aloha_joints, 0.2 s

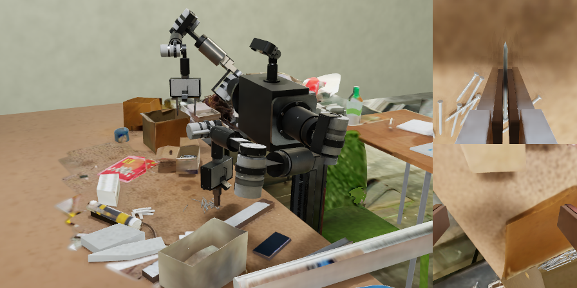R joints 45 63 -17 -109 129 83 7, 289 -307 229, -1 0 -100, 92 -40 -1, 73. L joints -12 65 8 -112 81 -83 -30, 344 269 42, 0 0 -100, 83 56 0, 2. Camera 857 1677 822, -32 -88 -34, -94 34 0
[-0.211, 1.135, 0.143, -1.952, 1.414, -1.454, -0.516, 0.03, 0.779, 1.097, -0.299, -1.908, 2.254, 1.457, 0.127, 0.99]

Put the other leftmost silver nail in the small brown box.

[-0.231, 1.177, 0.112, -1.932, 1.388, -1.449, -0.505, 0.00, 0.779, 1.097, -0.299, -1.908, 2.254, 1.457, 0.127, 1.00]
